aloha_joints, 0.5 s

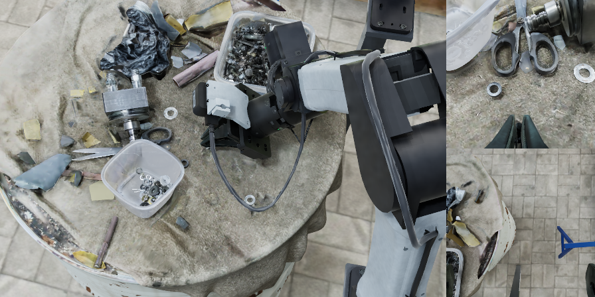R joints -13 77 99 -83 -7 -11, 278 -354 322, 49 0 -87, -1 -100 -1, 98. L joints -64 110 54 -19 -48 -71, 265 56 31, 75 17 -64, 24 -97 1, 7. Camera 177 428 792, 8 -43 -90, -98 -18 0
[-1.110, 1.913, 0.944, -0.338, -0.841, -1.237, 0.07, -0.228, 1.336, 1.725, -1.451, -0.118, -0.188, 1.00]

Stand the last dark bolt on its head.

[-1.119, 1.939, 0.942, -0.291, -0.891, -1.201, 0.02, -0.228, 1.336, 1.725, -1.451, -0.118, -0.188, 1.00]
